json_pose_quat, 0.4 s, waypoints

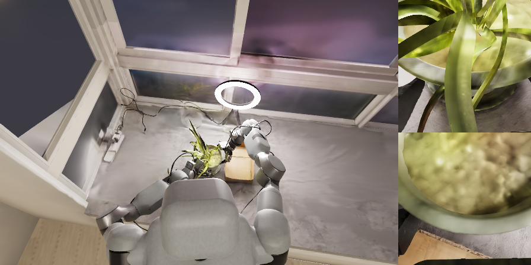R 572 -137 69, -12 55 -83, 98 21 -1, 100. L 520 -51 67, 54 -46 -70, -64 -77 0, 100. Camera -95 -1 1406, 54 -2 -84, -5 -100 -1
{"right": {"position": [0.572, -0.137, 0.069], "rotation": [0.230, -0.603, -0.742, -0.183], "gripper": 0.100}, "left": {"position": [0.520, -0.051, 0.067], "rotation": [0.132, 0.868, -0.315, 0.361], "gripper": 0.100}}

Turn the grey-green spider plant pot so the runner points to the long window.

{"right": {"position": [0.560, -0.119, 0.090], "rotation": [0.234, -0.658, -0.677, -0.232]}, "left": {"position": [0.529, -0.063, 0.096], "rotation": [0.177, 0.824, -0.410, 0.349]}}
